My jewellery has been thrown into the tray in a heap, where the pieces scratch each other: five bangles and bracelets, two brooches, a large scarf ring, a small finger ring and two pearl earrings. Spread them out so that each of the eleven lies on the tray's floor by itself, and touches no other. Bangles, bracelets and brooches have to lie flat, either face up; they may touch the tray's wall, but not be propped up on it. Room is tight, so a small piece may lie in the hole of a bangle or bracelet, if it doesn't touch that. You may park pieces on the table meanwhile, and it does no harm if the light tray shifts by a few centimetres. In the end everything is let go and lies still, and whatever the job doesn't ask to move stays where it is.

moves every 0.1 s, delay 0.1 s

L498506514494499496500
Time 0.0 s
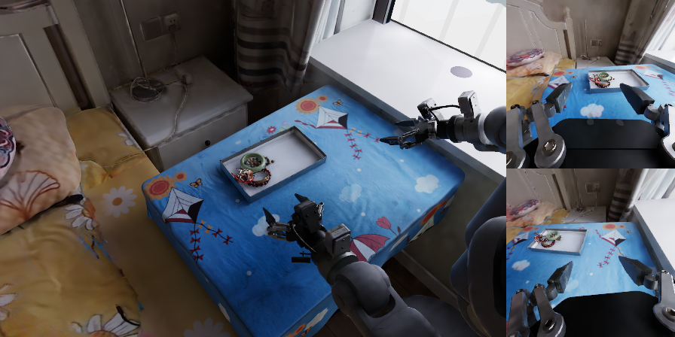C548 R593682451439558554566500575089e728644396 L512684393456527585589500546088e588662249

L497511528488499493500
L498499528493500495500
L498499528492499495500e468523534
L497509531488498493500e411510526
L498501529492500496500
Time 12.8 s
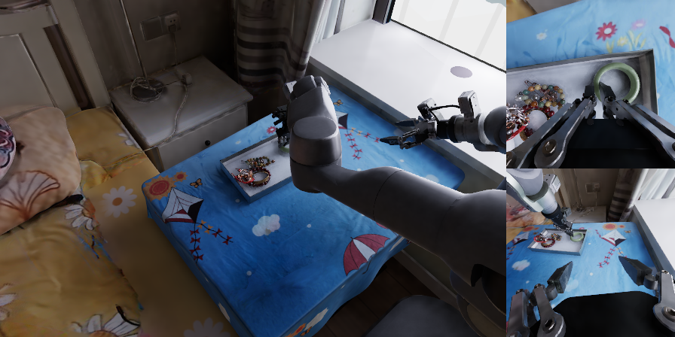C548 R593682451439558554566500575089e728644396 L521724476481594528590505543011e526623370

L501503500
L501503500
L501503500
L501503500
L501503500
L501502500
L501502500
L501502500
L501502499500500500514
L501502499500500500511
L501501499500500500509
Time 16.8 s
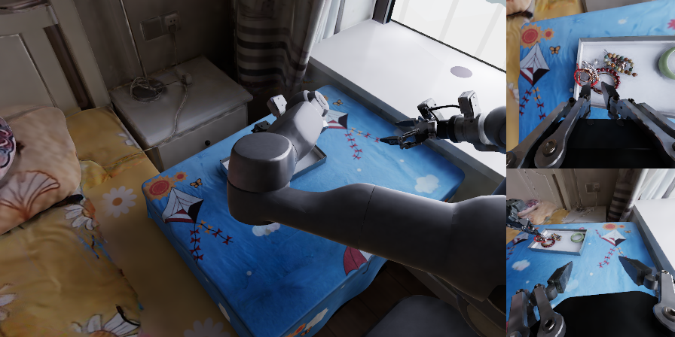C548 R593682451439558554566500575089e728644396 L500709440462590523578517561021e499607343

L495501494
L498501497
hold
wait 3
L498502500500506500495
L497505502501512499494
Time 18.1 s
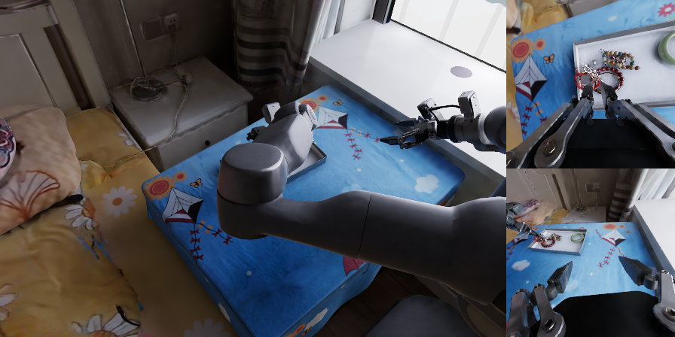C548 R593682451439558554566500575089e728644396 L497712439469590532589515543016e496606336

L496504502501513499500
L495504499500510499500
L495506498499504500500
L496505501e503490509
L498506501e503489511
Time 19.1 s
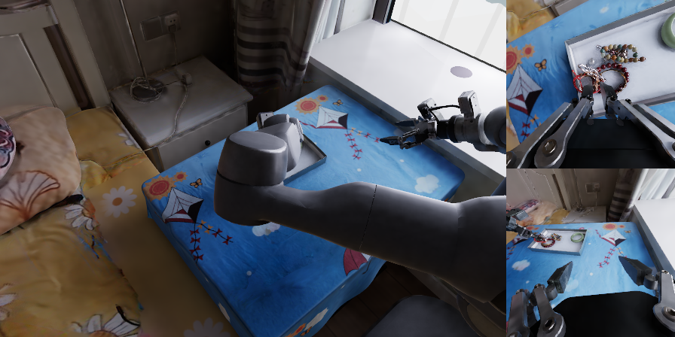C548 R593682451439558554566500575089e728644396 L495717439476590536595514529016e496599337

hold
hold
L500499501500500500484
L500499501500500500484
L500499501500500500490
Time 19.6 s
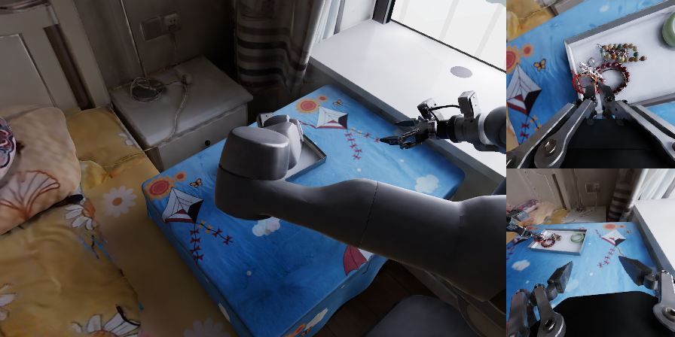C548 R593682451439558554566500575089e728644396 L495717439476590536595514529009e496598338

L500500500500500500492
L500500500500500500492
L500500500500500500492
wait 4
L501494499
L502488497
L503480496
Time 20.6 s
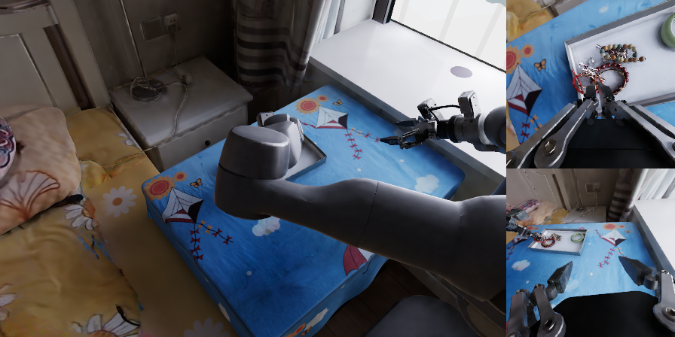C548 R593682451439558554566500575089e728644396 L495716439476590536595514529008e496597338

L504476496
L504483499e499484498
L502493501e501490501
hold
hold
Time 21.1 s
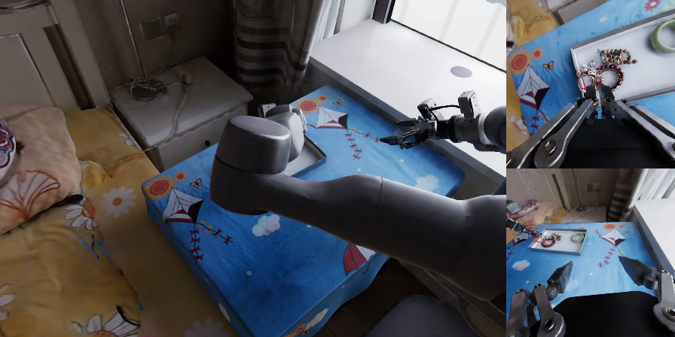C548 R593682451439558554566500575089e728644396 L496709438475590536595514529008e496592336

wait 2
L509500509501500498492
L517500519502500497492
L523499528504500496492
L523499530504499495492
L522500528503499495492
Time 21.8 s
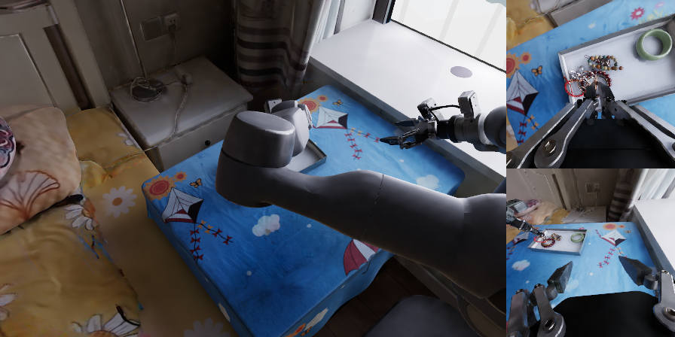C548 R593682451439558554566500575089e728644396 L503710445480590539595509529008e498594341

L521499529504500496492
L522499529504500496492
L523499529503499496492e511506519
L523499530503499495492
L522498531504500495492
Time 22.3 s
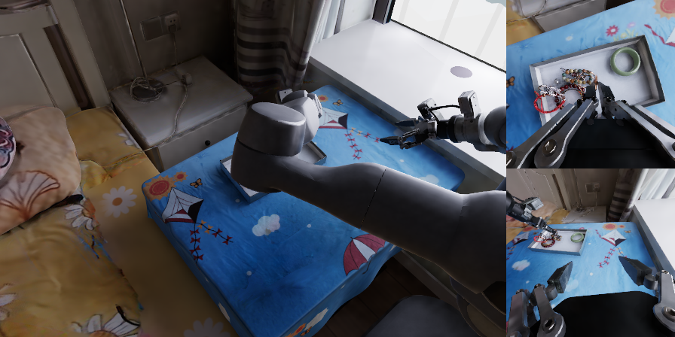C548 R593682451439558554566500575089e728644396 L516710459487589544595500530008e503597350

L520499529504499496492
L522500529504499496492
L523500530504500496492
L522500529503499495492
L512499518502499497492e507514507
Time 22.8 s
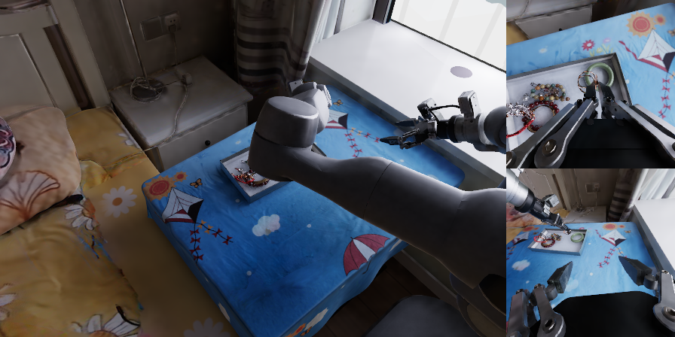C548 R593682451439558554566500575089e728644396 L528710474493587549595491529008e509602358

L506509512e506518504
L504518509501499499492
L506521508
L505515507
L501510505501499499492
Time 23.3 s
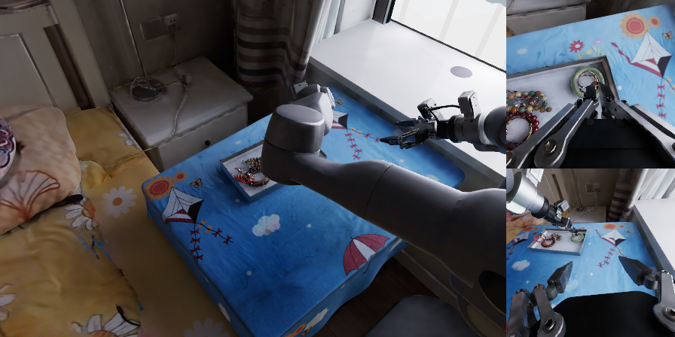C548 R593682451439558554566500575089e728644396 L533715479495586551595488529008e513609362

L499509502
L497510500
L498509500
L499509500e502512499
L499508500e502512498
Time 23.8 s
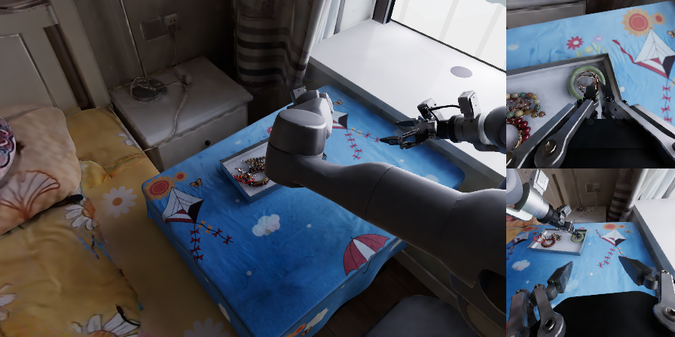C548 R593682451439558554566500575089e728644396 L533720480496586552595487529008e515612363

L500508499
L498508499
L498507498
L498506497
L498506497
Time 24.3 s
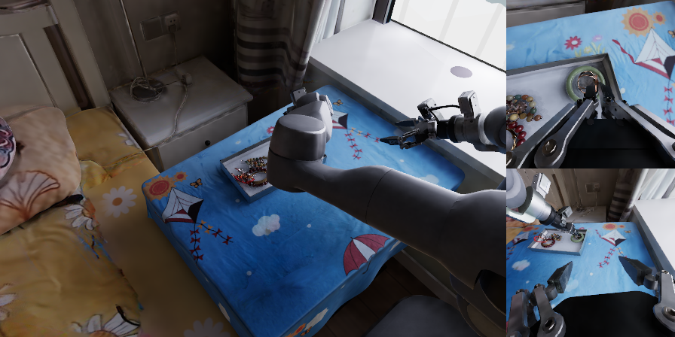C548 R593682451439558554566500575089e728644396 L533721481496585552595486529008e515615363

L498506497
L498506496
L498506496
L498506496
L498506496
L497505494
L496504491
L496504492
L497504494
L497504495
L497505495
L497505496
L497504496
L498504496
L498504496
L497504496499500501514
L498504496499500501509
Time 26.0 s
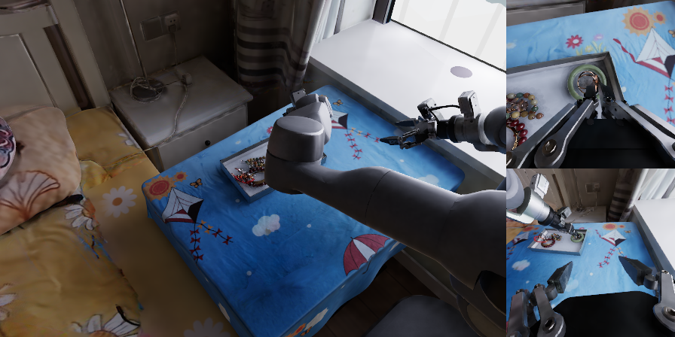C548 R593682451439558554566500575089e728644396 L533721480496585553595486529009e514615362

L498504497499500500507
hold
L500497502
L500498502
L500498502
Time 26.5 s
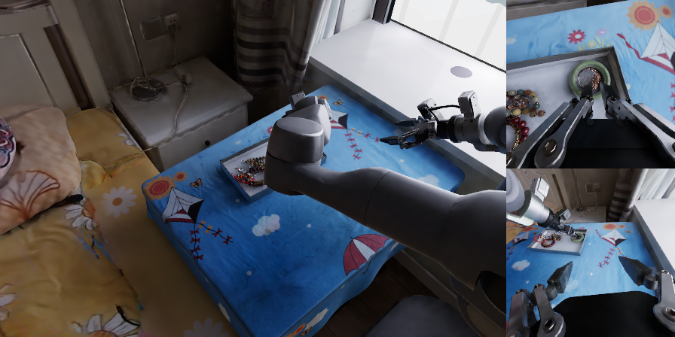C548 R593682451439558554566500575089e728644396 L532723479496586551595487529016e514615361

L501498502
L500488499
L500478496
L494470489499497500500
L490470483498494499500
L483481479496489499500
L479491479495485498500
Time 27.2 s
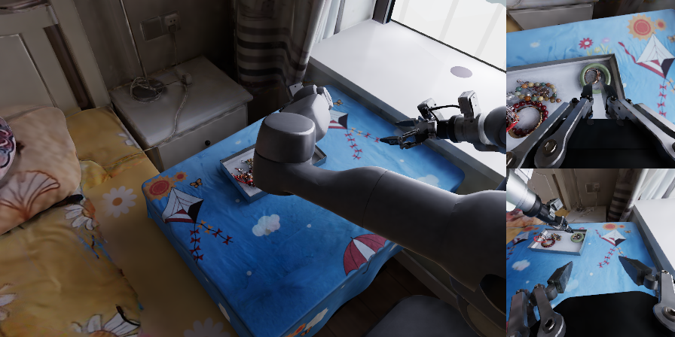C548 R593682451439558554566500575089e728644396 L528712474493587549592487537016e509610357

L478498479495483498500e494509489
L476499479495483498500e494511489
L479502478494483497500
L477501478494482497500
L474500479495482498500
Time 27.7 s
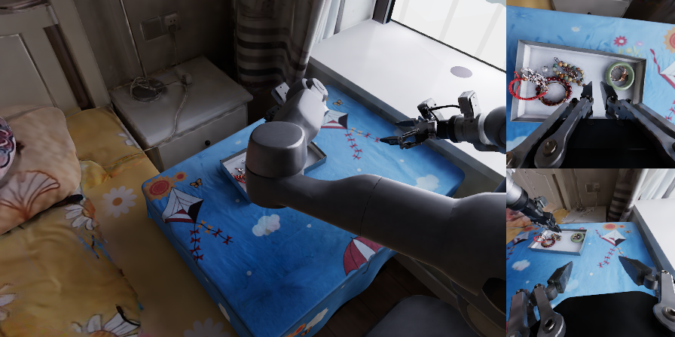C548 R593682451439558554566500575089e728644396 L516711462483592536576489564016e506611353

L472500478495482498500
L474501478494482498500
L473501478494482498500e500513494
L483501487497490499500e500514495
L487502489498490498500
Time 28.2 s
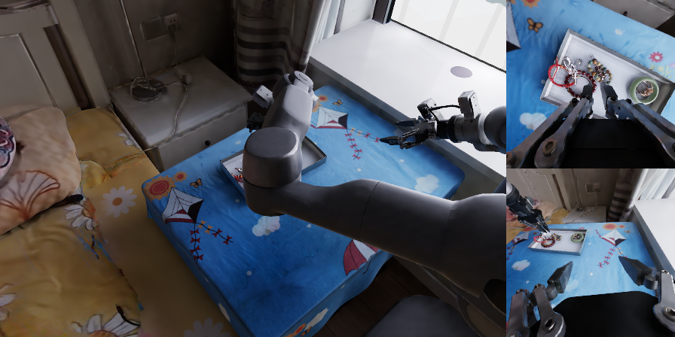C548 R593682451439558554566500575089e728644396 L504710452477595521553494584016e505613351

L486502486496489498500
L484500487496489498500
L490500493498494499500
L493500494499495500500e501507498
L493501492498494500500e501508498
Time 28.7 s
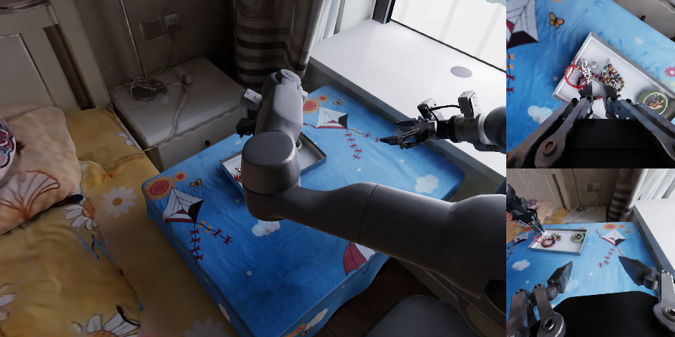C548 R593682451439558554566500575089e728644396 L498710447477596513540497592016e505615350

L493502492498494499500
L493502494498495499500
L494501495499496499500
L494501495499496499500
L495501494498495499500
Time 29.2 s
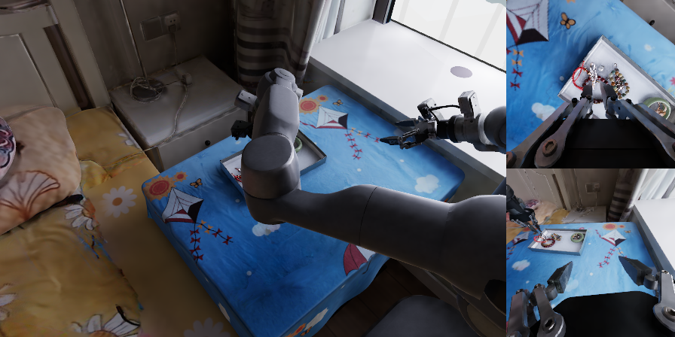C548 R593682451439558554566500575089e728644396 L494710444477597509533499595016e505617349

L494501494498496500500
L498501497
hold
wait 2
L496502500506500496500
L492504500513500493500
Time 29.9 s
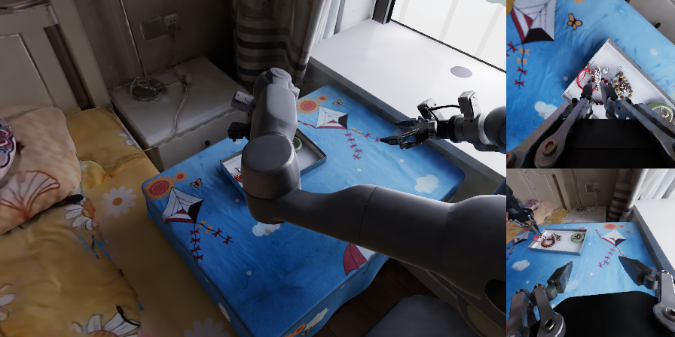C548 R593682451439558554566500575089e728644396 L493711443478597508529498596016e505617348

L492504496509499495500
L497503498508500496500
L501501505511502495500e494516475
L492503498510500495500e494518471
L497505499509500494500
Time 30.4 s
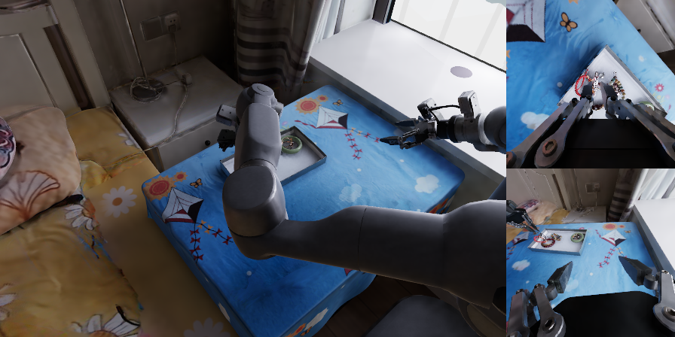C548 R593682451439558554566500575089e728644396 L489712443486596526527479594016e499621335

L497502501510501494500
L494502500510501495500
L496503498506500497500
L501502499e502509493
L503499502e502508498
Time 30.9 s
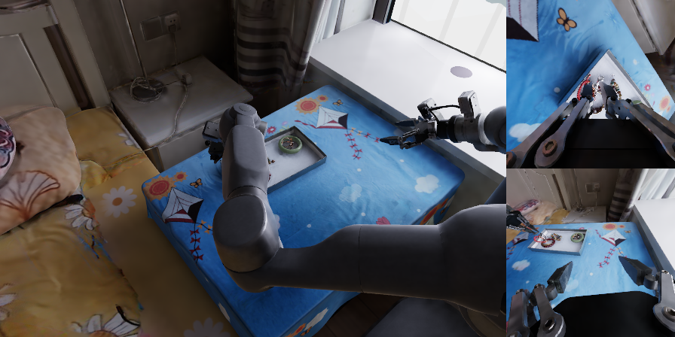C548 R593682451439558554566500575089e728644396 L486713443493592539526464590016e497625325

L502499501
hold
L501503501
L502506502
L501506502
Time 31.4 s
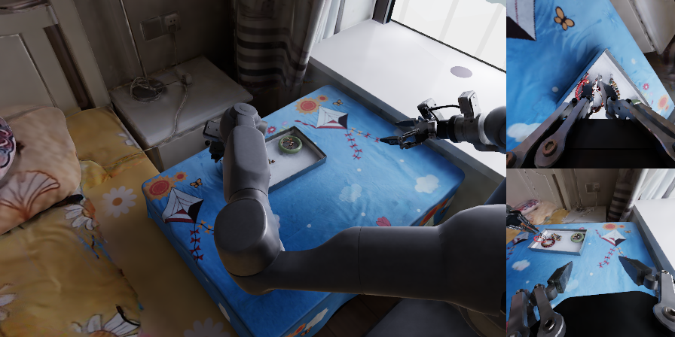C548 R593682451439558554566500575089e728644396 L487713444494592540526463589016e498627325

L500507501
L500507502
L501507501
L501507501
L499508501
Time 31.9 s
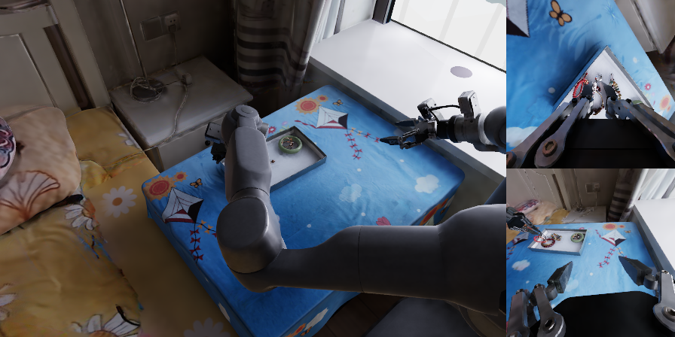C548 R593682451439558554566500575089e728644396 L488715445494592539526463589016e499628326

L500507501e503508500
L500504500e503507499
hold
hold
hold
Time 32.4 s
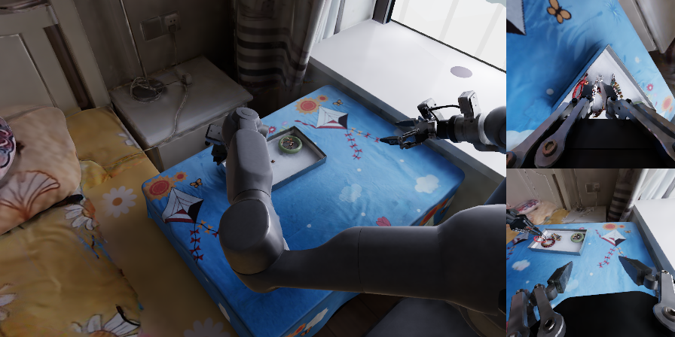C548 R593682451439558554566500575089e728644396 L488717446494592539526463589016e500630327

hold
L500501499500500500483
L500501500500500500483
L500500500501500500490
L500500500501500500493
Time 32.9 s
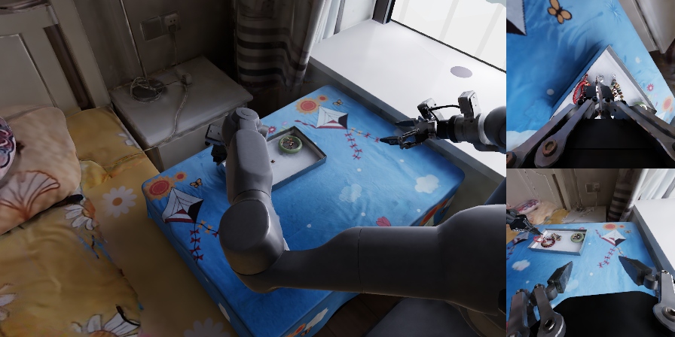C548 R593682451439558554566500575089e728644396 L488717445494592539526463589007e500630327

L500500500500500500493
L500500500500500500493
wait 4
L500493501
L500487502
L500477503
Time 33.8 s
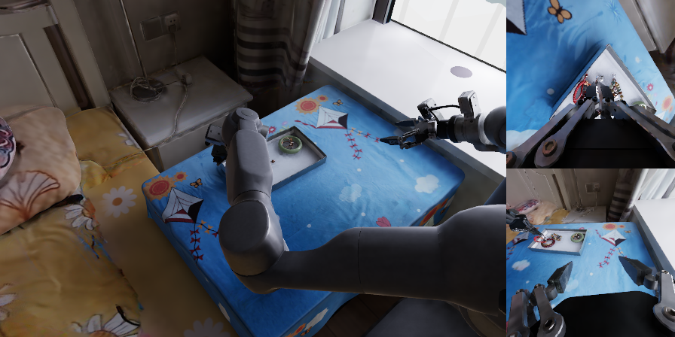C548 R593682451439558554566500575089e728644396 L488717445494592539526463589007e499630326

L499470505
L499479504
L500491503
hold
hold
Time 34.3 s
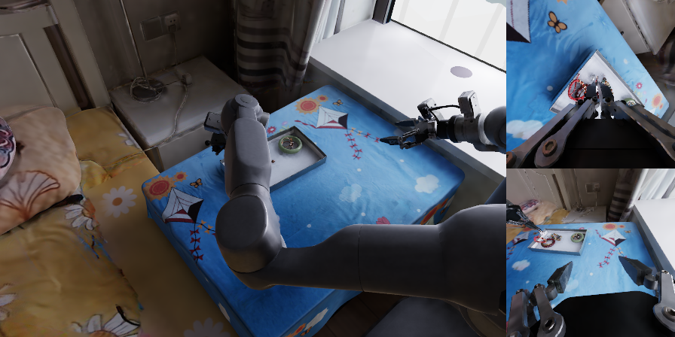C548 R593682451439558554566500575089e728644396 L488708447494591540526463589007e498627326

hold
L515502502505500498493
L530503506511500497493
L527504504508501497493
L529503505508502497493
L531499510512500497493
L537504507512500496493e508522480
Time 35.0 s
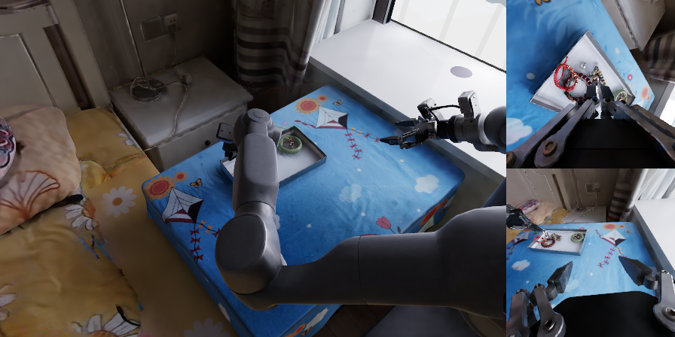C548 R593682451439558554566500575089e728644396 L499709450497584553524449582007e499632319

L539505506512501496493e510524481
L538502508513501495493
L536503506512501496493
L521502503507500498493
L514508501503500498493
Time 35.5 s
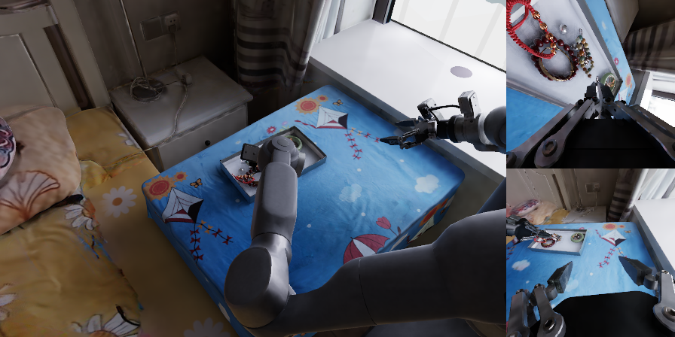C548 R593682451439558554566500575089e728644396 L516711453503572569520432570007e503641311

L510511504504500499494
L511515503503500499494
L510515501502500499494
L506510501
L503510500
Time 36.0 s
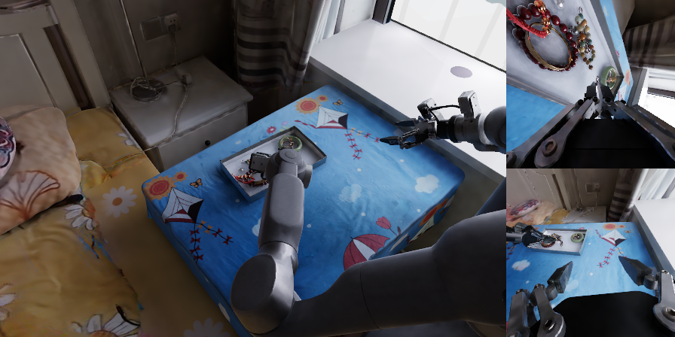C548 R593682451439558554566500575089e728644396 L521716455504568573519427566007e505645310

L501509500e505508500
L500509500e505508500
L499508500
L498507501
L499505502
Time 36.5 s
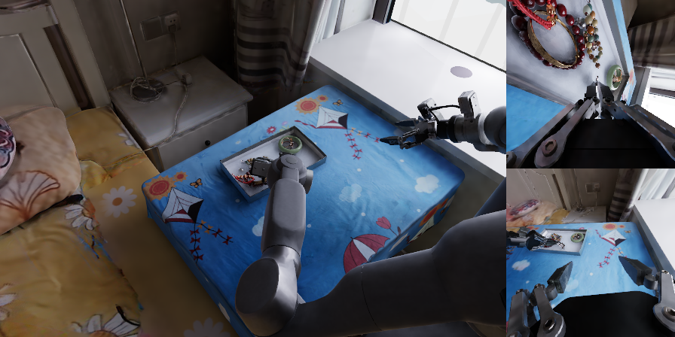C548 R593682451439558554566500575089e728644396 L522720454504568573519427566007e507648310

L500503501
hold
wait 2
L500500501500500500514
L500500500500500500513
L500500500500500500511
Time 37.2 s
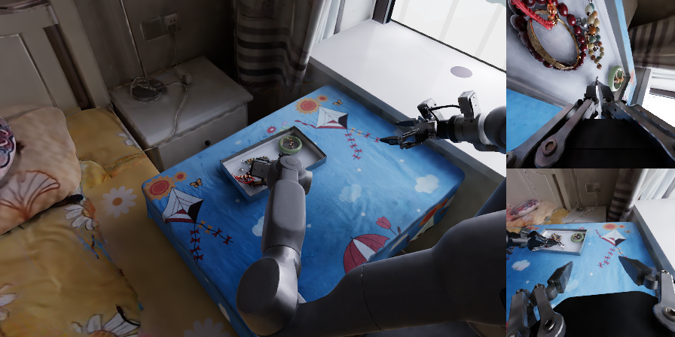C548 R593682451439558554566500575089e728644396 L521721455504568573519427566011e507648310

hold
hold
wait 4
L500494492
L500487484
L494478483499498500500
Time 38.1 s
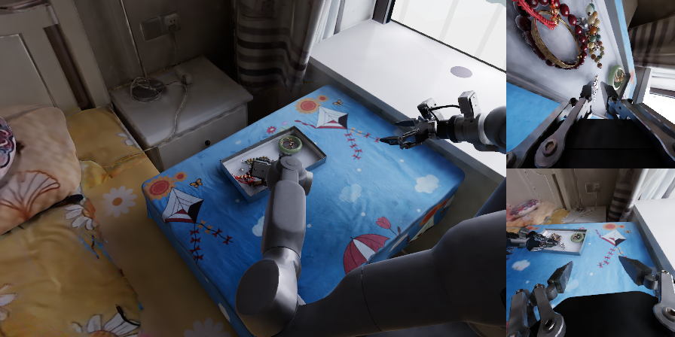C548 R593682451439558554566500575089e728644396 L521720453504568573519428566018e507647309

L490471488498497499500
L486477494495492498500
L482486498492487498500
L485494500491486498500
L485495501491486498500e504504520
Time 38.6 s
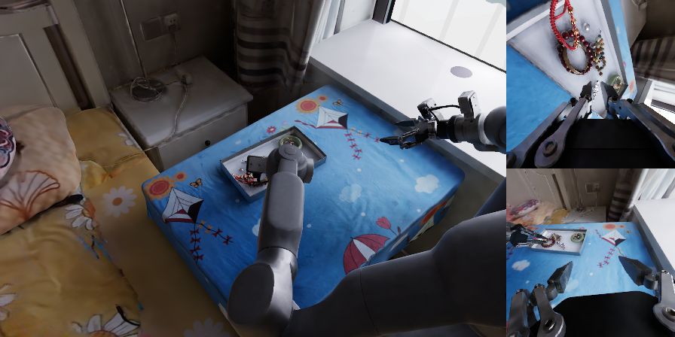C548 R593682451439558554566500575089e728644396 L514713447496576565507435576018e504644307

L482496500490485497500e504504522
L481497500490485497500
L480497500490485498500
L481498500490485498500
L481498500490485497500
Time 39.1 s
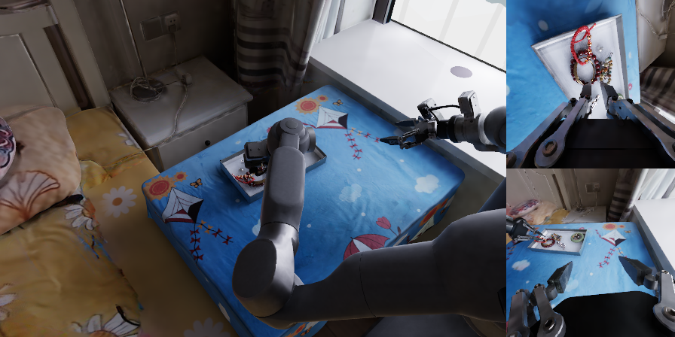C548 R593682451439558554566500575089e728644396 L506713445485587547483451585018e506644319

L481499499490485497500
L480499498490485498500
L480499498489485498500
L487499499494491499500
L487499500495492499500
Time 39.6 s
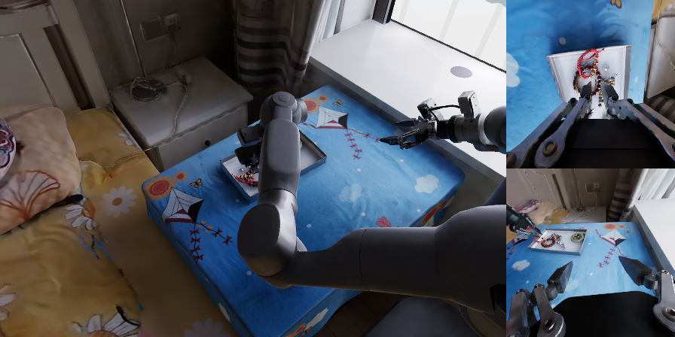C548 R593682451439558554566500575089e728644396 L498713445480594527460467586018e507640333

L488501497493491498500
L488498499493491499500
L491498500496494500500e498486513
L493500499497495500500e497486511
L491500498496494500500
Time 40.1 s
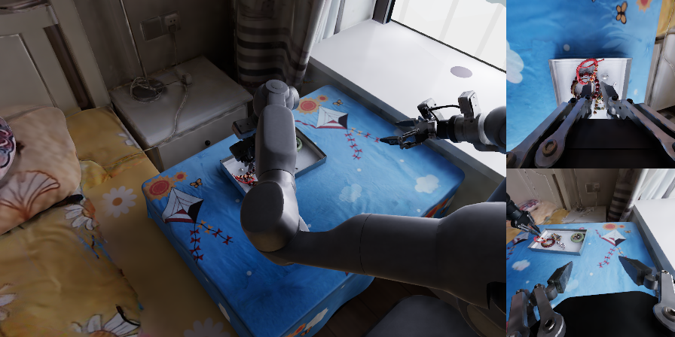C548 R593682451439558554566500575089e728644396 L494713444479597516449476583018e508635341

L491499499495493499500
L492499499495494499500
L492499499496494499500
L495500499498496499500
L498500500e498494502
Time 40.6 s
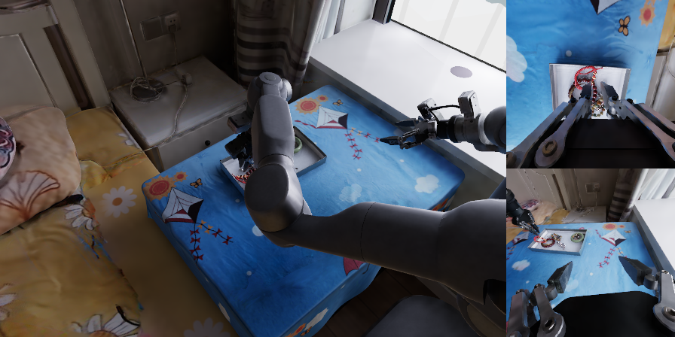C548 R593682451439558554566500575089e728644396 L490713443479598507441482579018e510631347

Le497494500
L497498500
L497499499
hold
hold
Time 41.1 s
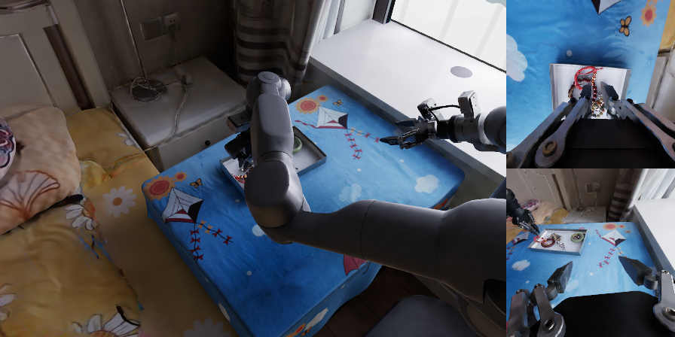C548 R593682451439558554566500575089e728644396 L490713443480598506441483579018e509630348

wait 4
L500503500498501499500
L500506500497502498500
L500507500496502498500
L500505499497501498500
L500505500497501498500
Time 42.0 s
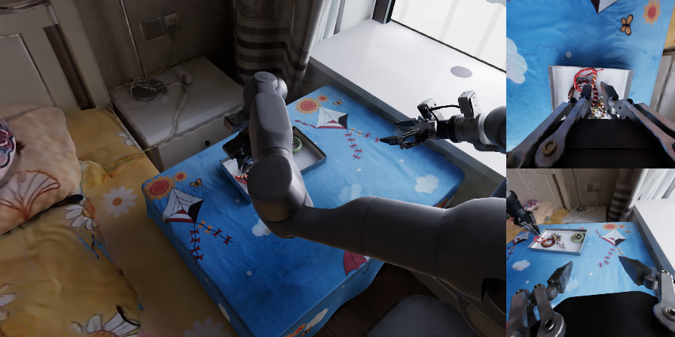C548 R593682451439558554566500575089e728644396 L489715443482598503442487580018e511629351

L500507500497502497500
L500508500496502497500
L499505499497501498500
L500505499
L500506499499501499500
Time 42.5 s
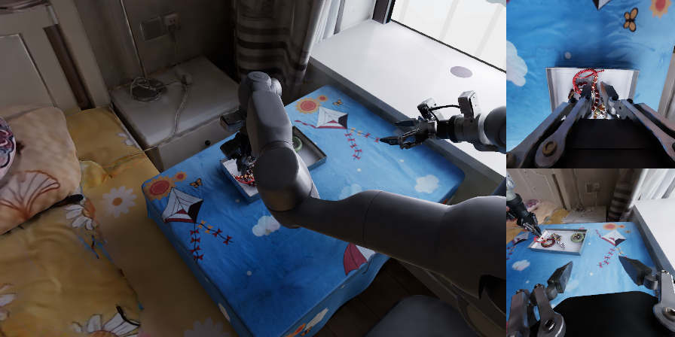C548 R593682451439558554566500575089e728644396 L489718443485599499443492582018e514629355

L501508500
L502507500
L502508500
L502508501
L503509500
